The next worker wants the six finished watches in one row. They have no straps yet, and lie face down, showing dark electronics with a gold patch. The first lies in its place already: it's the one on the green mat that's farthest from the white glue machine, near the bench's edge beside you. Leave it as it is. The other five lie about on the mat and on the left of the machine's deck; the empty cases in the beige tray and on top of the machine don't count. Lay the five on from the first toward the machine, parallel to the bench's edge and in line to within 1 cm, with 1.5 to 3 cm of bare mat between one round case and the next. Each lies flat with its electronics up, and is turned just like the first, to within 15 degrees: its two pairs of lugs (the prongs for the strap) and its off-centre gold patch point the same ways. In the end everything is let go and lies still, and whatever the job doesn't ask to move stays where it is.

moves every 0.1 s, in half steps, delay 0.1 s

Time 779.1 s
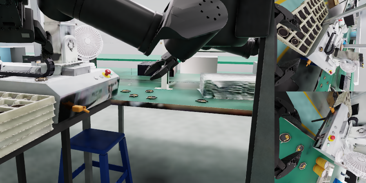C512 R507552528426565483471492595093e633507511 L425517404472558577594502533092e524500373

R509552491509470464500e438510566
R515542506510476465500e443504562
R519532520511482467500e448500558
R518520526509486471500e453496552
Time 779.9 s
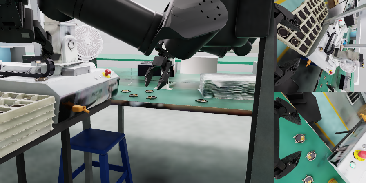C512 R514563533464591478448500586093e615508530 L425517404472558577594502533092e524500373

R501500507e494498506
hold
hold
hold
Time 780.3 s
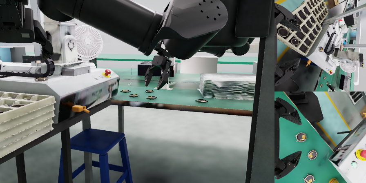C512 R514563534465591479448499586093e614508531 L425517404472558577594502533092e524500373

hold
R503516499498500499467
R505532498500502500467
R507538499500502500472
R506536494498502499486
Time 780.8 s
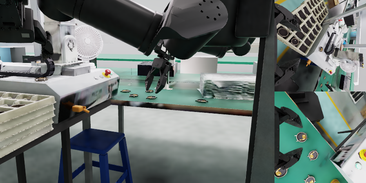C512 R515568534465591480448499586063e615508530 L425517404472558577594502533092e524500373

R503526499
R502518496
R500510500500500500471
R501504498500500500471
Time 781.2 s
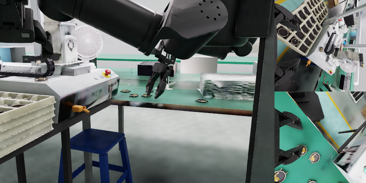C512 R515572535464591480450499586054e615509528 L425517404472558577594502533092e524500373

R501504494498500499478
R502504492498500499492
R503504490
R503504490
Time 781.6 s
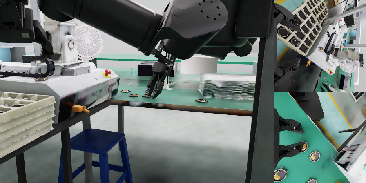C512 R515571535464591481450498587034e615508528 L425517404472558577594502533092e524500373

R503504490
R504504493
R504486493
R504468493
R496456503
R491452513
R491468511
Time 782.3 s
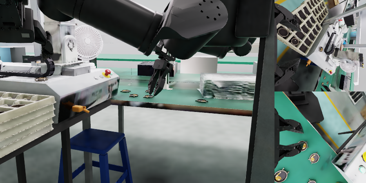C512 R516566533466592478450502586033e615508530 L425517404472558577594502533092e524500373

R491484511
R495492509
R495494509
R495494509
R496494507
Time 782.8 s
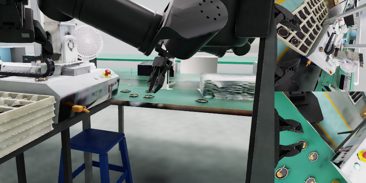C512 R515564533465591479449501586033e615508531 L425517404472558577594502533092e524500373

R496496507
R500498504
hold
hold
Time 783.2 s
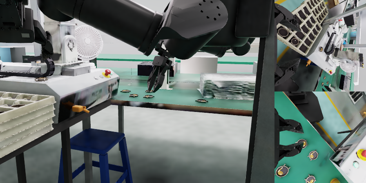C512 R515563534465591480450500586033e615508531 L425517404472558577594502533092e524500373

hold
hold
R495502509500500500527
R490502518500502500527
R486508526500504500521
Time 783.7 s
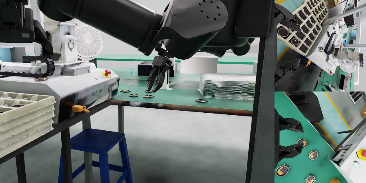C512 R515564536465591480450500587052e614508531 L425517404472558577594502533092e524500373

R483512527500504500508
R490508518
R492512510
R493518505
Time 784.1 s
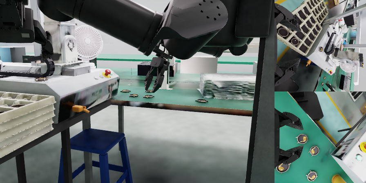C512 R512566539464591481451499587059e612508532 L425517404472558577594502533092e524500373

R497516505
R499514502
R500516500
R502518496
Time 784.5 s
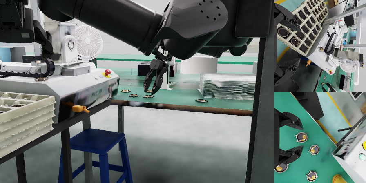C512 R512569540464591481451499587059e612508531 L425517404472558577594502533092e524500373

R501512498
R501512498
R501514498
R502512496
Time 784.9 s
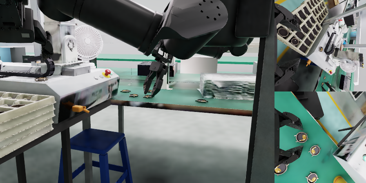C512 R512571540464591481451499587059e612508530 L425517404472558577594502533092e524500373

R501506498
hold
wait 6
R498502499
R498502499500500500472
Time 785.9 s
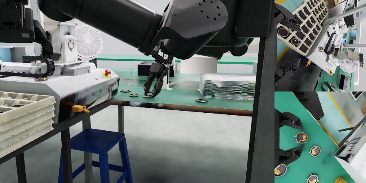C512 R512572540464591481452500587059e612508530 L425517404472558577594502533092e524500373

R500500500500500500472
R500500500500500500479
R503498499500500500489
R503498499500500500489
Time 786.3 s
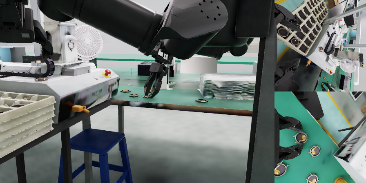C512 R512572540464591481452500588044e612508530 L425517404472558577594502533092e524500373

R503500499500500500489
hold
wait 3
R500482500
R500464500
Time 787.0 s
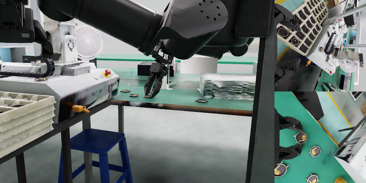C512 R512571540465591480452500588044e612508530 L425517404472558577594502533092e524500373

R496456500
R495456502
R497474501
R497490501
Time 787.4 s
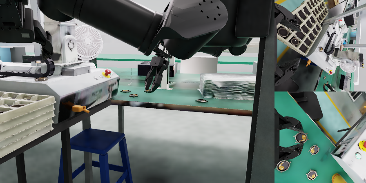C512 R512563540464591481452500588044e611507533 L425517404472558577594502533092e524500373

hold
hold
R496496495500494500490e498498508
R483488486504478502490e492488527
R473482474509458505490e487474552
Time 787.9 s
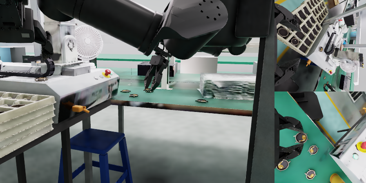C512 R511562538465591479445499584044e611505537 L425517404472558577594502533092e524500373

R477480467514442503490e486460575
R496484466516432500490e485444590
R521492470514428496490e489430594
R550504484511432492490e497418592
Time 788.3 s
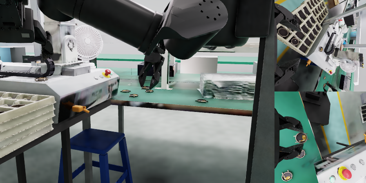C512 R510559529476593471413493548044e609495552 L425517404472558577594502533092e524500373

R575508500507440488490e506412585
R593508514504450484490e512410573
R595502523500462484490e516416559
R588498523497472485490e520428543
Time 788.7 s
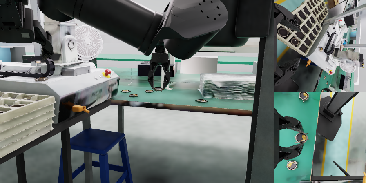C512 R528560528498594466401502512044e611479566 L425517404472558577594502533092e524500373

R567494523497482489490e519444528
R540496518497492494490e512466516
R515498510e505486507
R503500504
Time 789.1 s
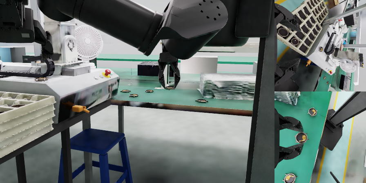C512 R538559531506593464400507503044e613471571 L425517404472558577594502533092e524500373

hold
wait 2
R498502499500496500490e497498501
R500504491501488503490e491494504
R503508481501476507490e484486507
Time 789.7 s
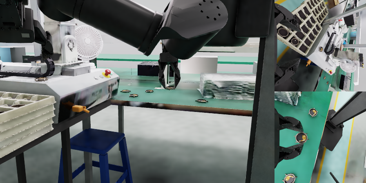C512 R538560531506593465400506500044e612469572 L425517404472558577594502533092e524500373

R513514473501466507490e477478513
R523516471499462506490e472472514
R535518474497458505490e472466514
R548518483498456504490e472464514
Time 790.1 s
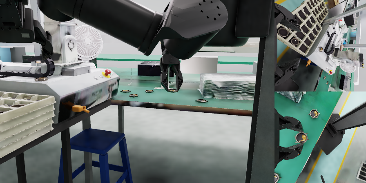C512 R542562524510593465404500473044e608464574 L425517404472558577594502533092e524500373

R558516491498458499490e474462513
R563512498497464496490e477462513
R560508503496472495490e483464511
R551504507497478496490e489470508
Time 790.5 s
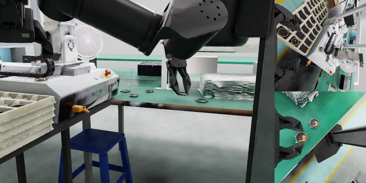C512 R554565522520592465414499449044e604458576 L425517404472558577594502533092e524500373

R532502508499486497490e493482505
R513500505e496492503
hold
hold
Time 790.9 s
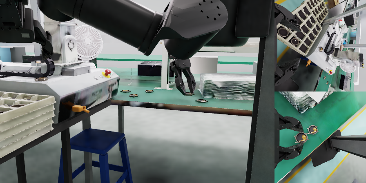C512 R558565523523591466417500444044e602455577 L425517404472558577594502533092e524500373

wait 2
R499516502e492508498
R499542502500498500490e481520494
R503550499e477524492
R506528497e487514495
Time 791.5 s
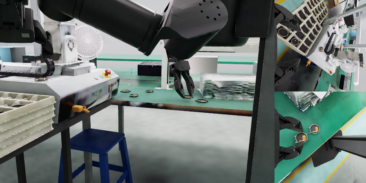C512 R557571523523591467418500443044e600457577 L425517404472558577594502533092e524500373

R505508498
hold
hold
hold
R501502498500498500517
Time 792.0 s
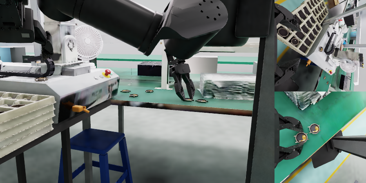C512 R558572523523591467418500443044e599458576 L425517404472558577594502533092e524500373

R501500498500498500517
R501500498500500500514
R500500500500500500506
hold
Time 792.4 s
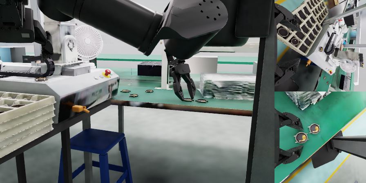C512 R558572523523591467418500443059e599458576 L425517404472558577594502533092e524500373

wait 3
R500482500
R500464500
R496456503
R495458502
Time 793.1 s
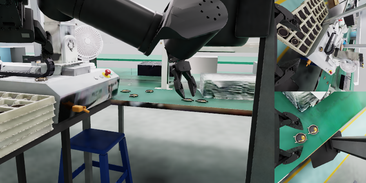C512 R558567522524591467418500442059e601456577 L425517404472558577594502533092e524500373

R496476503
R496492503
R498498504
hold
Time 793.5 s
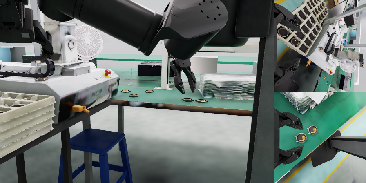C512 R558564523523591467418500442059e602454577 L425517404472558577594502533092e524500373

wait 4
R495500497498502499500e496500500
R482500495498508499500e487498499
R462500490496516498500e473494499
R446502491495524497500e458492497
R430504494497530496500e447488496
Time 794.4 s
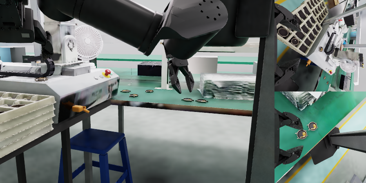C512 R551563520521590461412499452059e597453577 L425517404472558577594502533092e524500373

R418506500500536496500e438484493
R407506508503540495500e431482489
R399510522506542494500e428478486
R393510532509544496500e426474482
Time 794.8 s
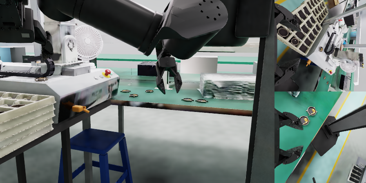C512 R532564521512589456402504481059e584449575 L425517404472558577594502533092e524500373

R393510546515546497500e427470478
R397508555517546498500e429466475
R402504562519542499500e434466471
R411500570523540499500e439468469
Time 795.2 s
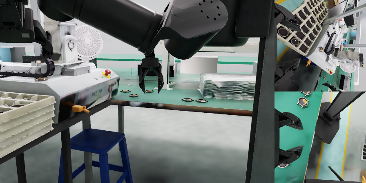C512 R510566530500593463401506515059e570444570 L425517404472558577594502533092e524500373

R421496568522536501500e447468468
R434492562520530502500e455472470
R448492558517526502500e463478475
R461492542512518502500e474484481
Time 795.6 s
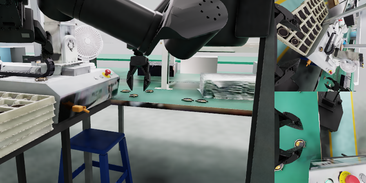C512 R496564542492597477408502539059e561438565 L425517404472558577594502533092e524500373

R478494527509510500500e484490487
R491498511e494496494
R497500505
R500502504
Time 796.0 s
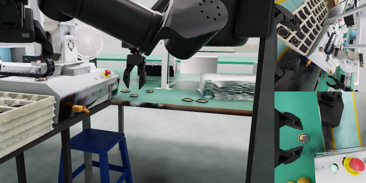C512 R494563545491598480410500543059e558436563 L425517404472558577594502533092e524500373

R500502504
hold
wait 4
R500514500
R500526500
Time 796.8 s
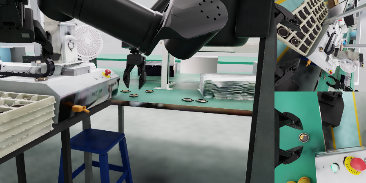C512 R493564546491598481410500543059e558437563 L425517404472558577594502533092e524500373

R504526497
R504520497
R501516498
R501516498e509526505
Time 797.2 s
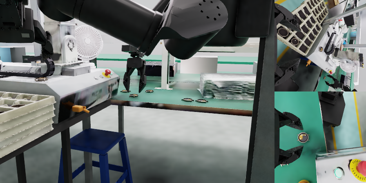C512 R494569546491598481410500543059e558441562 L425517404472558577594502533092e524500373

R501516498e511526506
R501516494
R500514496
R499508497
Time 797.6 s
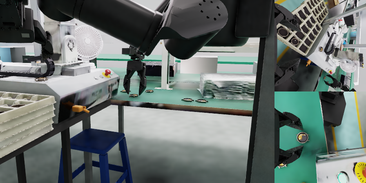C512 R494572546491598481410500544059e558444563 L425517404472558577594502533092e524500373

R499502497
hold
hold
hold
R501500498500500500473
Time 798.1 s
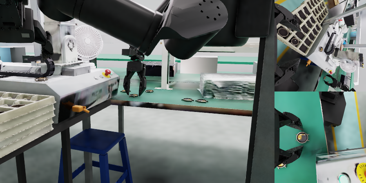C512 R494572546491598481410500543059e558445562 L425517404472558577594502533092e524500373

R501500498500500500473
R501500498500500500479
R501500498500500500487
R500500500500500500487
